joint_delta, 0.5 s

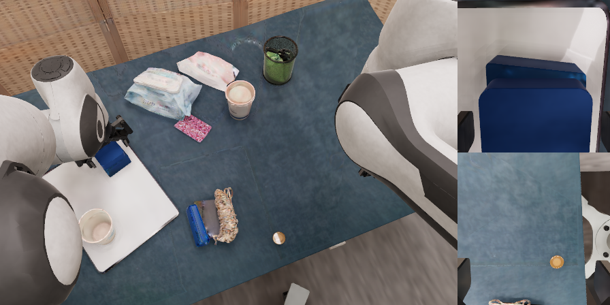R joints -1 -40 1 -153 1 111 46, 328 -250 305, -2 0 -100, -100 2 2, 85. L joints -3 27 -1 -121 1 148 -73, 575 210 47, 0 0 -100, 40 -91 0, 85. Camera 112 33 871, 42 -12 -90, -27 -96 0

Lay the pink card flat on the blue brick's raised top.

L459462496527500433430491
